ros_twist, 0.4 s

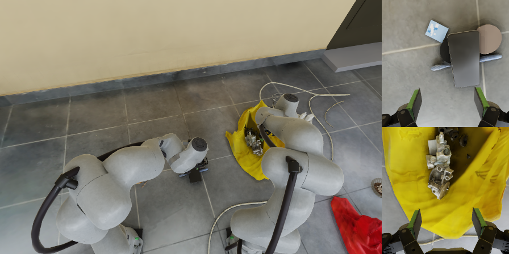R 527 -485 176, 0 0 -100, 42 -91 0, 82. L 349 -20 129, 13 11 -99, 11 -99 -10, 84. Camera -128 4 1224, 57 -3 -82, -1 -100 3

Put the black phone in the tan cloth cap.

right_twist: {linear: {x: 0.000, y: 0.000, z: 0.000}, angular: {x: 0.00, y: 0.00, z: 0.00}}
right_gripper: {position: 0.083}
left_twist: {linear: {x: -0.004, y: -0.051, z: -0.029}, angular: {x: 0.02, y: -0.02, z: 0.10}}
left_gripper: {position: 0.084}
